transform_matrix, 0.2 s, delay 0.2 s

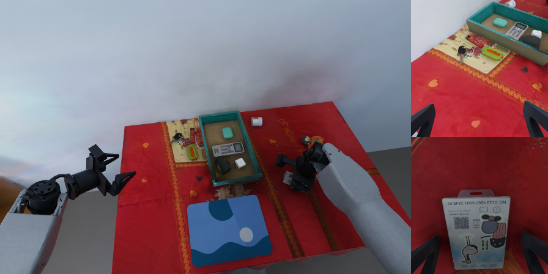R 416 -336 12, 0 0 -100, 83 -56 0, 82. L 478 278 188, 55 -67 -50, -77 -63 1, 89. Base. Head -8 56. Camera 171 53 775, 54 -7 -84, -13 -99 -1
right matrix: 0.555 0.832 0.001 0.416 0.832 -0.555 0.003 -0.336 0.003 -0.001 -1.000 0.012; gripper: 0.082
left matrix: 0.322 -0.773 0.546 0.478 -0.381 -0.634 -0.673 0.278 0.867 0.009 -0.499 0.188; gripper: 0.089
base: 0.000 0.000 0.000
head: -0.143 0.977

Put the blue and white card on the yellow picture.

right matrix: 0.557 0.831 0.008 0.417 0.831 -0.557 0.012 -0.335 0.014 0.001 -1.000 0.013; gripper: 0.047
left matrix: 0.322 -0.773 0.546 0.478 -0.381 -0.634 -0.673 0.278 0.867 0.009 -0.498 0.188
